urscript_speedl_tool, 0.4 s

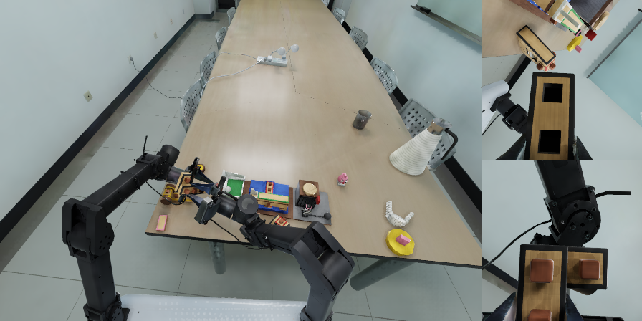R -143 565 384, -91 -21 36, 38 -76 53, 31. L -101 625 439, 92 38 -11, 38 -76 53, 31. Camera 820, 1 74 67, 100 -2 0

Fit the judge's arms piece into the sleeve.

speedl(in_tool([0.001, -0.001, 0.000, 0.00, 0.00, 0.00]), a=5) # right
rq_move(104) # right
speedl(in_tool([0.000, 0.000, -0.001, 0.00, 0.00, -0.01]), a=5) # left
rq_move(255) # left
